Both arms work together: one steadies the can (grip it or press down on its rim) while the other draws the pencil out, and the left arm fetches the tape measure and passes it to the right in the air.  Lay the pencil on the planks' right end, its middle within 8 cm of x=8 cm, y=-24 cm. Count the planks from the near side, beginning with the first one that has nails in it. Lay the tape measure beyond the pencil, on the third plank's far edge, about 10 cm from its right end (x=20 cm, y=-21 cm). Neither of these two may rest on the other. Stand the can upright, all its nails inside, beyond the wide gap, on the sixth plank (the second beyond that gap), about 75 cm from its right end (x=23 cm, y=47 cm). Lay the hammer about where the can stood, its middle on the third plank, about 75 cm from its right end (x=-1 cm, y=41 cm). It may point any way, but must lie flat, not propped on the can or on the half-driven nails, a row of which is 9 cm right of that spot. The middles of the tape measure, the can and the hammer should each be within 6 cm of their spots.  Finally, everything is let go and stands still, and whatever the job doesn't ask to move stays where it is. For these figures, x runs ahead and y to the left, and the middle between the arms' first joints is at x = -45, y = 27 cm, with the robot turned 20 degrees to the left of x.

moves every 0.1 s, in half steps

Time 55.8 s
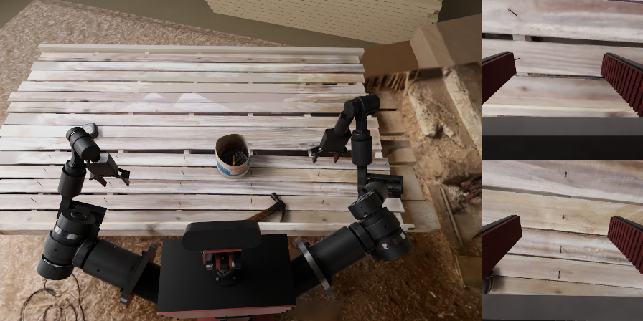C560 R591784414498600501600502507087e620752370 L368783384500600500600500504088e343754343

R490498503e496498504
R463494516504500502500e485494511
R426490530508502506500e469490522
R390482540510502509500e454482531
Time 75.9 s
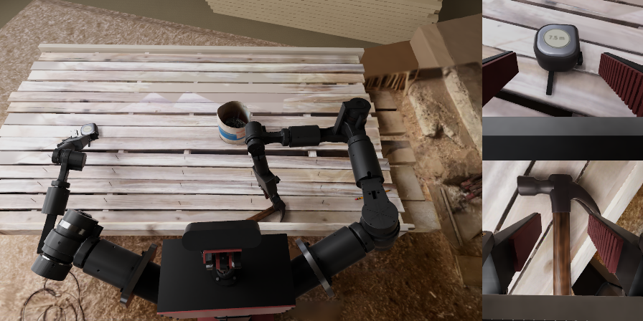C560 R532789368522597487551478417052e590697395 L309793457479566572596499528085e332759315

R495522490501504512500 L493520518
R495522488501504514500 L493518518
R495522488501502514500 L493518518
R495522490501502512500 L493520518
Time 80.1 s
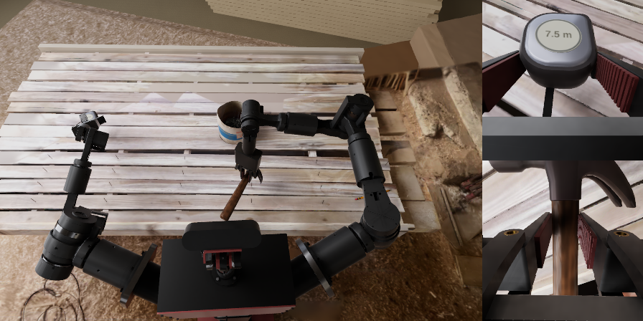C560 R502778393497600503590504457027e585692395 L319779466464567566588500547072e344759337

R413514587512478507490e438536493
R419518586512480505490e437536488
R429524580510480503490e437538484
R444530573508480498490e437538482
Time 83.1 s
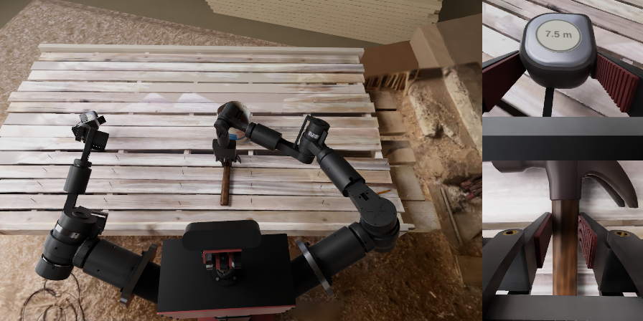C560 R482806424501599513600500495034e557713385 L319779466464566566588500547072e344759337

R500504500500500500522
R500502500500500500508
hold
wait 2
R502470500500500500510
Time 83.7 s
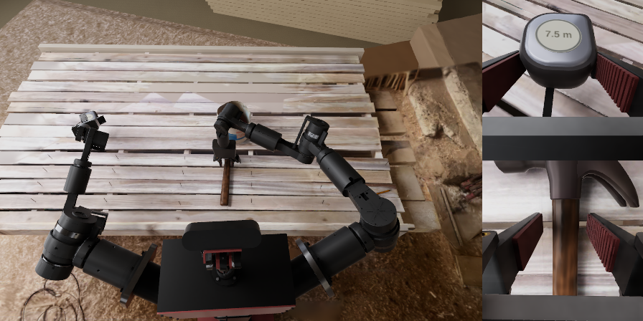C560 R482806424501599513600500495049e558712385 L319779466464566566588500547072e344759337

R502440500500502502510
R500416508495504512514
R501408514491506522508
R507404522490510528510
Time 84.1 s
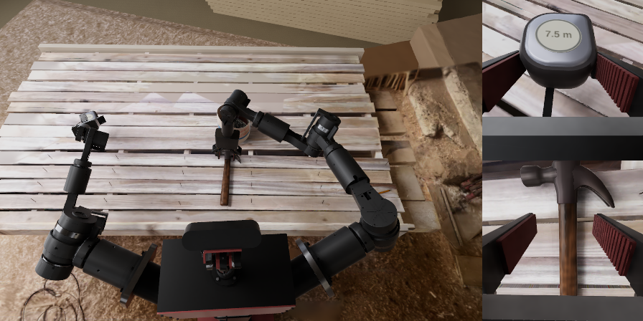C560 R482789425491599509599510491062e565708389 L319779466464566566588500547072e344759337

R507404522488510531507
R509404523488510531510
R509404523488512531507
R507404522488510531509
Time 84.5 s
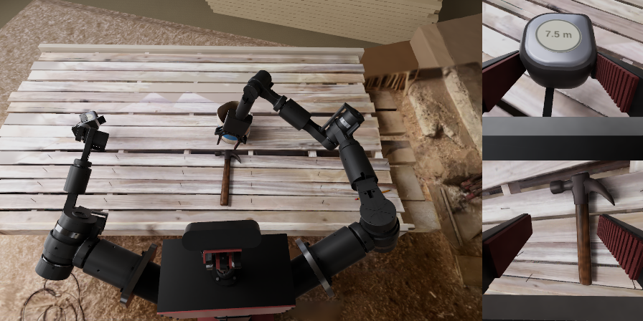C560 R483769429469595502593531482071e580705394 L319779466464566566588500547072e344759337

R509406523488510531507
R507406520488512531510
R507406520488510531507
R507406520488510531510
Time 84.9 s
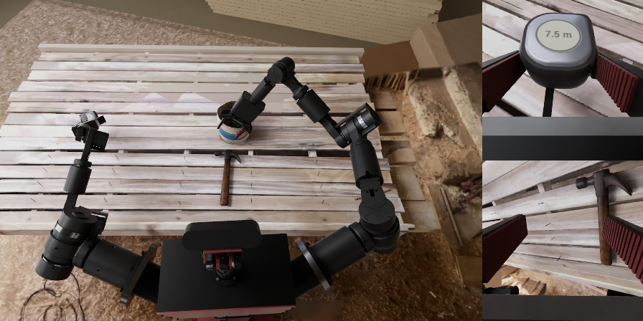C560 R483750432448586497583549472080e591705395 L319779466464566566588500547072e344759337

R507404522486512531507
R505444514493506520505
R504484506498502506500
hold
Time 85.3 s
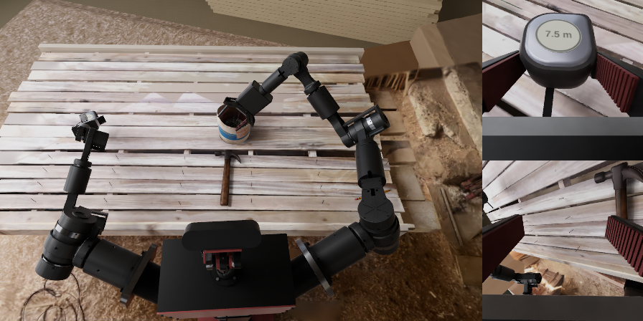C560 R484740435438579496575557467084e596705396 L319779466464566566588500547072e344759337

hold
hold
L512500501500502502490e502502500
L550502507498510508490e512504503
L601504514495520516490e528510510
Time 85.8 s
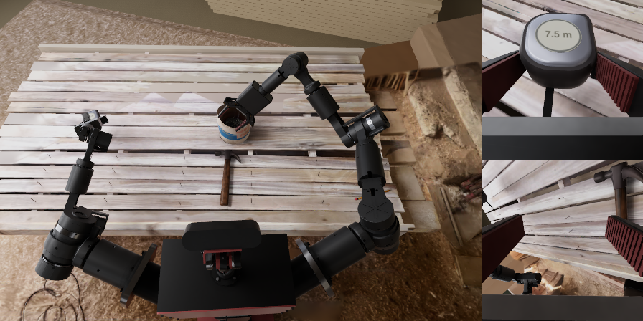C560 R484740434439579496575557467084e596705396 L322778467464566566589503546072e344759337

L653502515495530522490e541514512
L700498511499538526490e553518513
L738490501500544530490e565520512
L769482485502550532490e575518514
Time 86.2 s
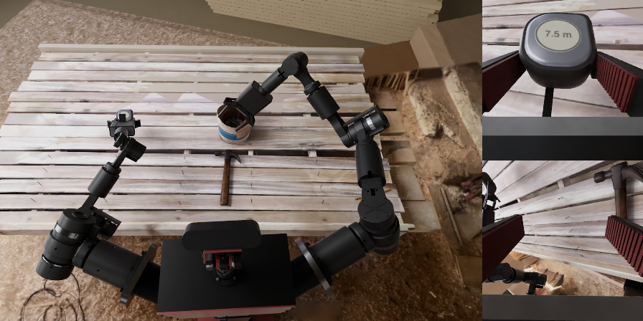C560 R484740434439579496575557467084e596705396 L367777469472560575596524517072e357762340

L790468466508554531490e581516513
L798456443513554527490e584516509
L793448418517554525490e586512507
L778440397519552521490e584510503
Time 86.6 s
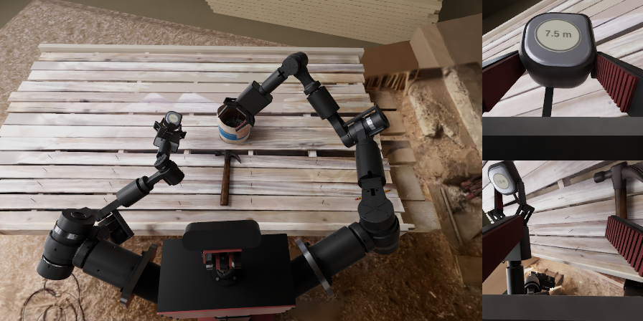C560 R484740434439579496575557467084e596705396 L426767456492548587589543484072e373765342

L749438384519548517490e580506498
L713436382519542511490e572504498
L670444391518534507490e560502495
L621458413512526505490e546500495
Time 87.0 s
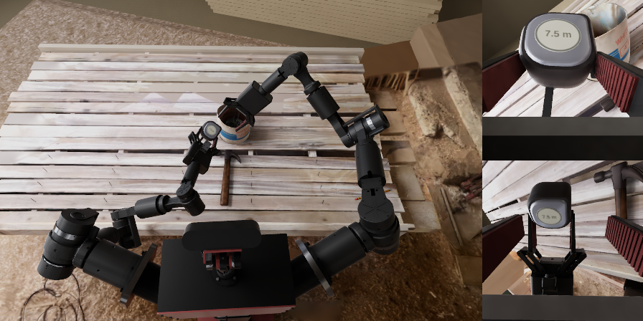C560 R484740434439579496575557467084e596705396 L467756434514537592578553467072e387766342

L569474446508516502490e528500498
L525488479504506500490e512500499
L504498496
hold
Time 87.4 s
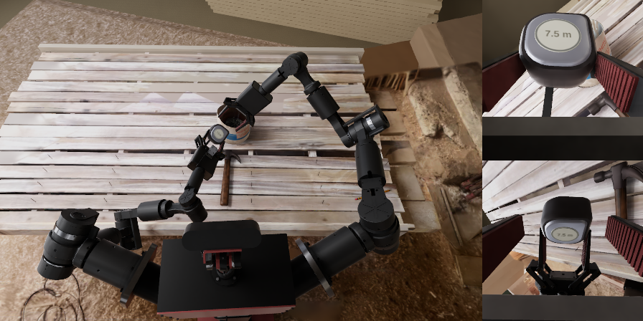C560 R484740434439579495575557467084e596705396 L473753429518535592576555464072e389766341

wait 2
R496508498498502502500
R490516497496506502500
R488522497496506502500
R486522495496504502500 Le497488520
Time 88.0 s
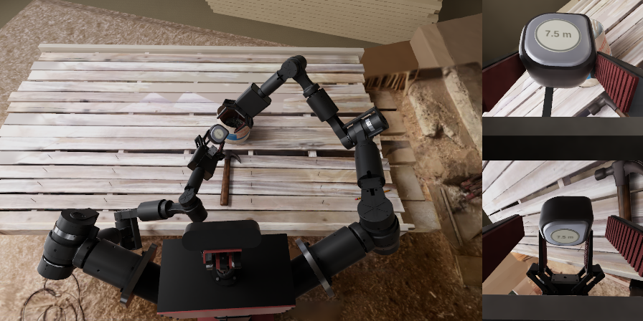C560 R482743434437578495573557463084e596707395 L473754429518535592576554464072e389766341

R486524497496504502500 Le495486524
R484522497
R484522497
R484520497
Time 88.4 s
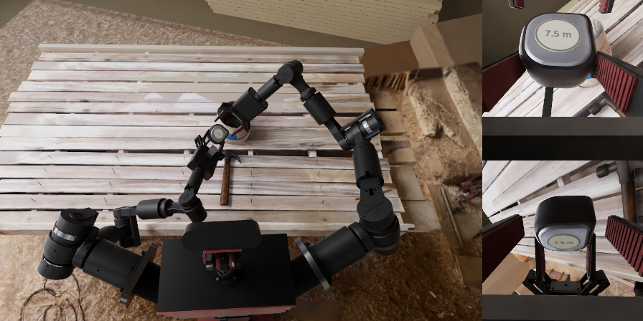C560 R479747433437577495573557461084e595710395 L472753429518535592576555465072e388765343

R484520499
R484520499 Le497488520
R484520497 Le497486520
R484520497
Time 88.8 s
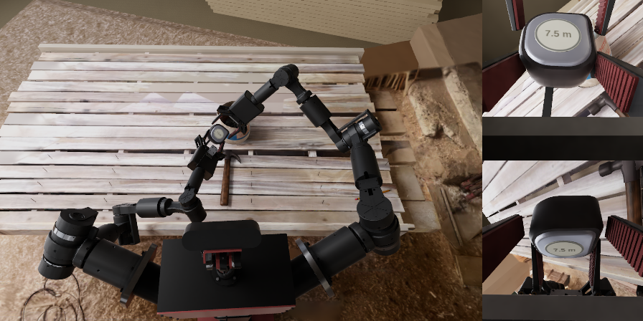C560 R476751433437577495573557461084e593712394 L472753429518535592576555465072e387764345

R490512499
R496506500
R500500500500500500460
R500500500500500500460
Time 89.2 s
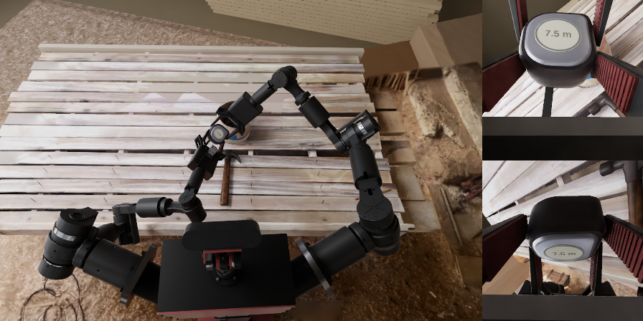C560 R475752433437577495573557461077e592712394 L472753429518535592576554465072e387764346

R500500500500500500460
R500500500500500500460
R500500500500500500460
R500500500500500500460
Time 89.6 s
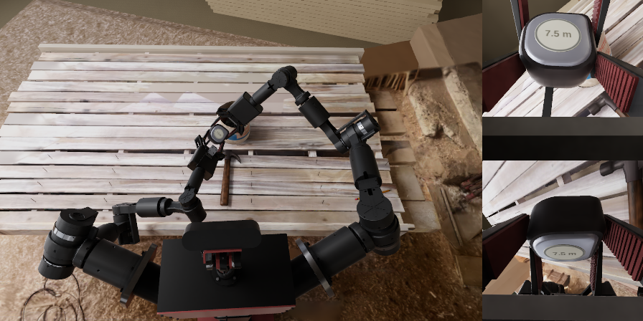C560 R475752433437577495573557461073e592712394 L472753429518535592576555464072e387763346

L500500500500500500515
L500500500500500500515
L500500500500500500514
L500500500500500500509
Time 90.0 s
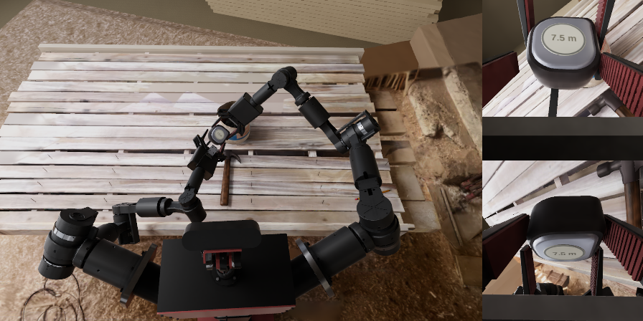C560 R476754433438578495573556461073e592712394 L473753429518534592576554465084e387763346

hold
hold
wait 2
R507486510 L498490494
R517474519 L499480488
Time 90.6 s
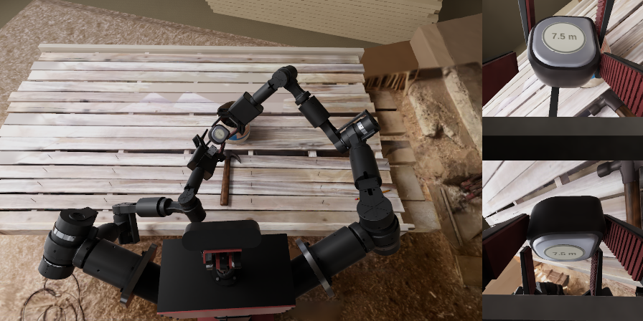C560 R476753433438578495573556461073e592712394 L472752429518534592576554465084e387763346

R525456527 L497470484
R530446534 L497462482
R534436538 L497456480e525482523
R536430540 L497454480e527478528
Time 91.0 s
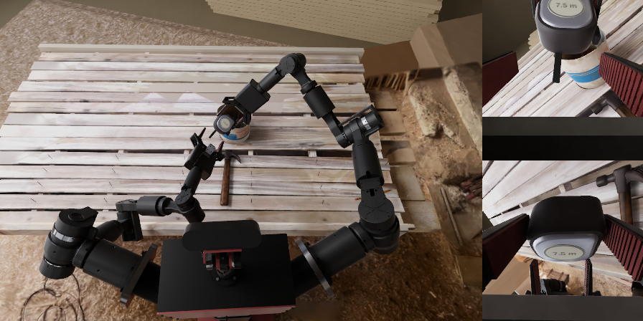C560 R483742441438578495573556461073e592705396 L471744425518534592576555465084e391761349

R521454525 L499470488
R504482508 L502490496
hold
hold
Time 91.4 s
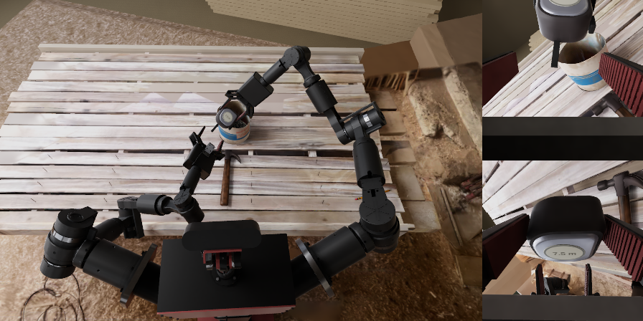C560 R484738443438578495573556461073e592701396 L471741424518534592576554465084e392760351

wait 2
R504504500e502500500
R512514501504496496490e506498500
R524528501509490490490e508494500
R538542502511486487490e512490501
R552552503513482483490e518488499
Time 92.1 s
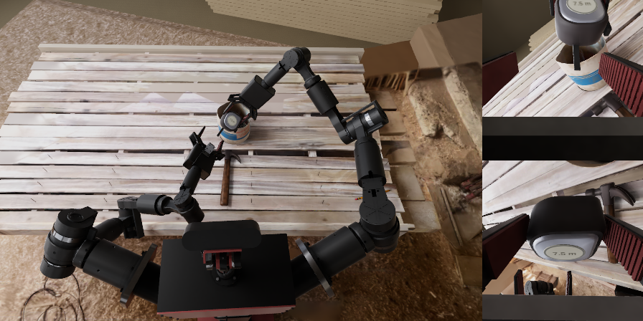C560 R490744443444583495580553471073e594700396 L471741424518534592576554465084e392760351

R566564504515478479490e522486499
R582572505515474475490e526482499
R598576505516470473490e530480498
R612578506514468471490e534478498
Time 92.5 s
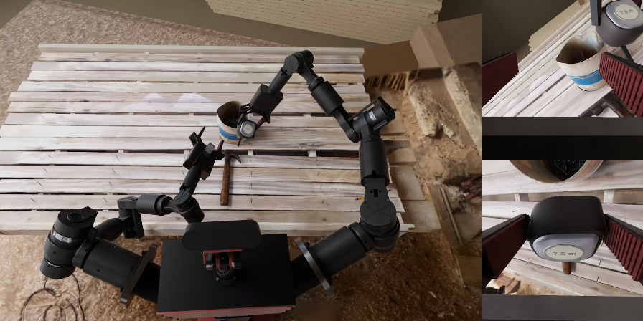C560 R505757443458591495591542493073e599697396 L471741424518534592576554465084e392760351

R628580507512466467490e536476496
R644578506510462465490e538474494
R658574503508462466490e544474492
R670568500504462466490e549474491
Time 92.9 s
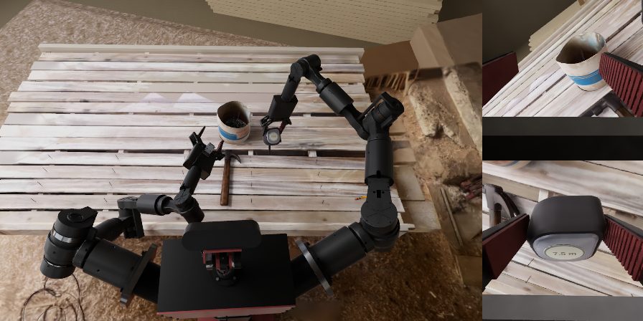C560 R537774444485599494595516526073e608691394 L471741424518534592576554465084e392760351

R682560496500462464490e547472489
R687550490496462466490e543470488
R691540485492464467490e545470486
R693532479488466469490e543470484
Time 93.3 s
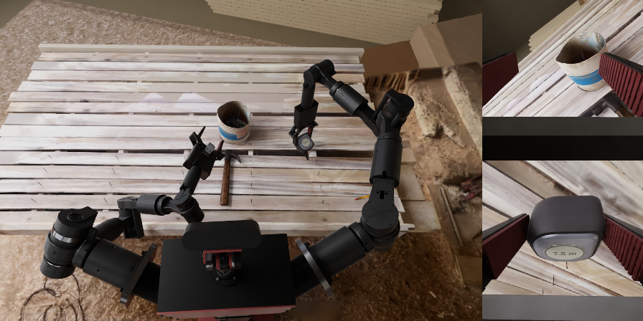C560 R575784442510599489584497554073e617686392 L471741424518534592576554465084e392760351

R692522473484468471490e541472484
R686512466481470473490e539472482
R678502462479474475490e537474482
R669496459479476477490e535476482
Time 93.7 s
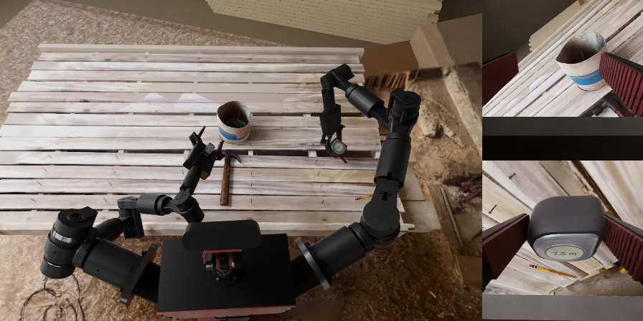C560 R607786436529594482570492571073e624681389 L471741424518534592576554465084e392760351

R655492457479480481490e533478482
R637488456479482485490e531478482
R619484457481486487490e527482483
R600484462483490489490e523484485
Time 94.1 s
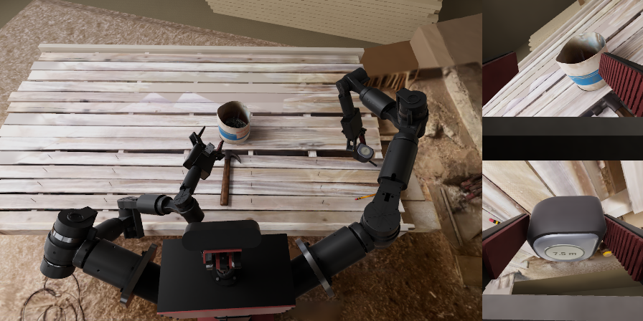C560 R635784427543586473558496581073e630677385 L471741424518534592576554465084e392760351

R582486469486492491490e517488489
R557490475490494493490e515490491
R535492484494496496490e508494494
R514496493e502498498
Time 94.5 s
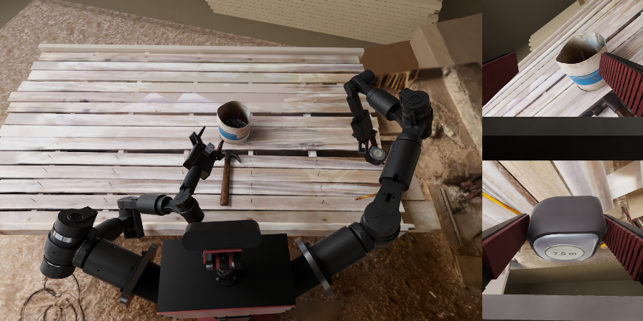C560 R648782422548582469554500584073e633675384 L471741424518534592576554465084e392760351

R504498498
hold
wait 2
R500510500
R500522500
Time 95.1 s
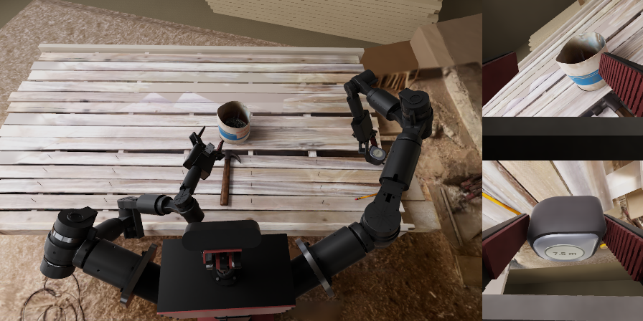C560 R648783422548582469554500584073e633675384 L471741424518534592576554465084e392760351

R500526500
R500526498
R500526500
R500528500
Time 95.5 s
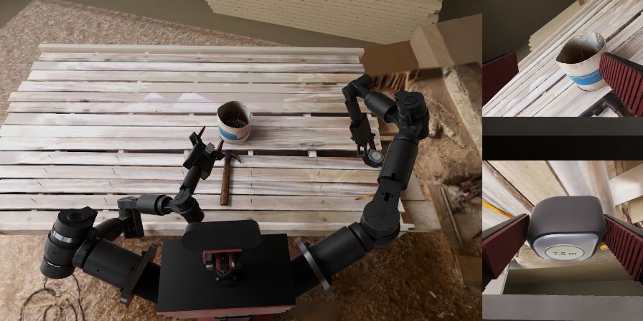C560 R648788422548582469554500584073e632677385 L471741424518534592576554465084e392760351

R500528498
R500528498
R500526500
R500526500
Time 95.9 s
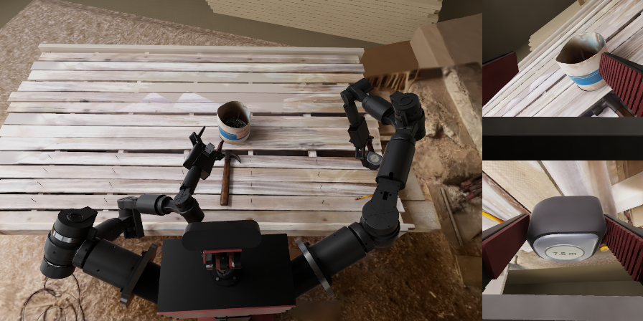C560 R648793422548582469554500584073e631680386 L471741424518534592576554465084e392760351

R500526500
R500526498
R500526498
R500528500
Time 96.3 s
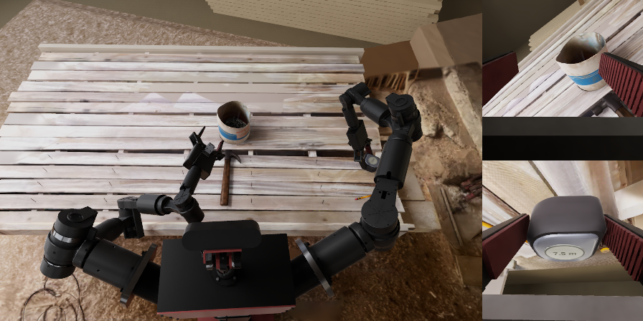C560 R648799422548582469554500584073e630683387 L471741424518534592576554465084e392760351

R500522500
R500518498
R500514500
R500514500
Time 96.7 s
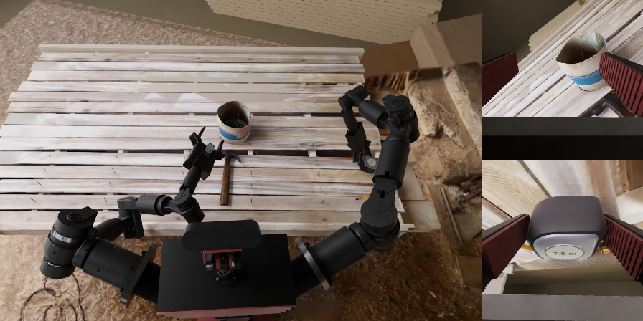C560 R648802422548582469554500584073e629685387 L471741424518534592576554465084e392760351

R498512500
R498512500
R500508500500500500514
R500504500500500500514
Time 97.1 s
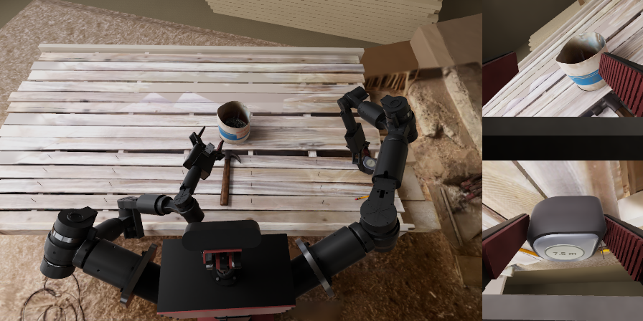C560 R648804422548582469554500584075e628686388 L471741424518534592576554465084e392760351

R500502500500500500513
R500500500500500500508
hold
hold
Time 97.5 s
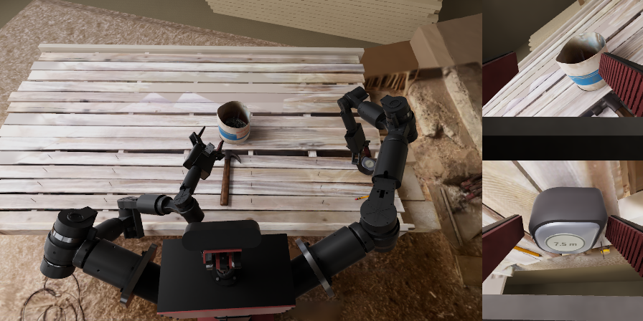C560 R648804422548582469554500584084e628686388 L471741424518534592576554465084e392760351

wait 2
R490476505
R479450513
R473426521
R471410520
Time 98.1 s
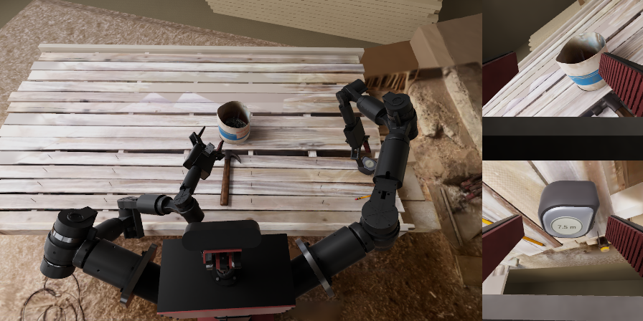C560 R644793424549581468554501584084e627682388 L471741424518534592576554465084e392760351

R469400522
R471394522
R481436515
R494480506
